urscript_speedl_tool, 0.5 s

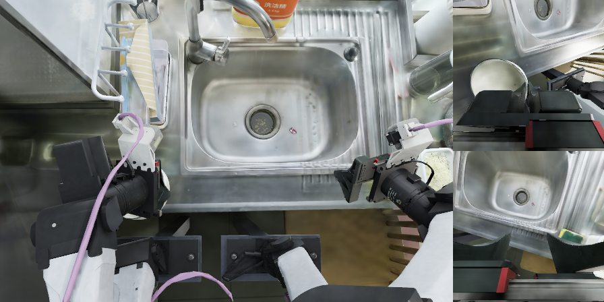R 296 595 48, -28 72 64, 95 14 27, 87. L -96 597 -2, 40 86 32, 92 -36 -18, 6. Camera 698, 5 99 13, 100 -5 0

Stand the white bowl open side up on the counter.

speedl(in_tool([-0.021, 0.102, -0.045, -0.42, 0.01, 0.21]), a=5) # right
rq_move(0) # right
speedl(in_tool([0.013, -0.009, -0.014, 0.20, 0.10, 0.43]), a=5) # left
rq_move(255) # left
